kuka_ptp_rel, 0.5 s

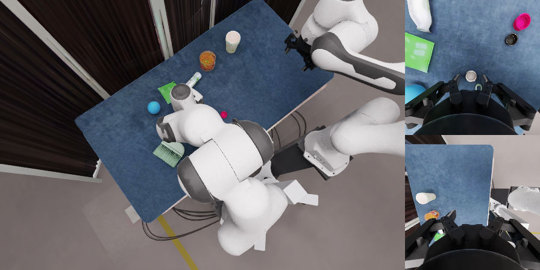R joints 0 -40 0 -153 0 113 44, 336 -251 316, 1 0 -100, -100 -2 -1, 85. L joints 6 19 -12 -141 10 159 16, 474 183 33, 0 0 -100, -97 -24 0, 56. Camera 157 336 1144, 18 -15 -97, -60 -80 1

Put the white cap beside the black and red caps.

L: PTP_REL {A1 -0.61, A2 2.06, A3 0.85, A4 0.50, A5 0.66, A6 1.39, A7 -0.78}
L: GRIP(16.2)
